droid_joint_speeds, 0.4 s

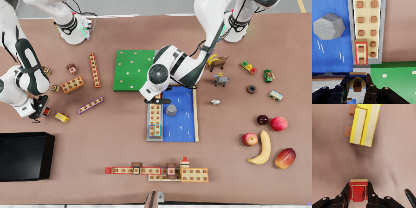R joints 12 27 -22 -127 19 151 -100, 532 -630 14, 0 0 -100, 97 -24 0, 31. L joints -51 39 9 -81 -16 108 -34, 452 36 132, -26 1 -97, -5 -100 0, 31. Camera 855 34 1047, -33 -1 -94, 0 100 -2

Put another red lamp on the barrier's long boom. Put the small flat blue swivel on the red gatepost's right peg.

[0.00, 0.00, 0.00, 0.00, 0.00, 0.00, 0.00, 1.00, -0.02, 0.00, 0.03, -0.02, -0.03, 0.02, 0.01, 1.00]
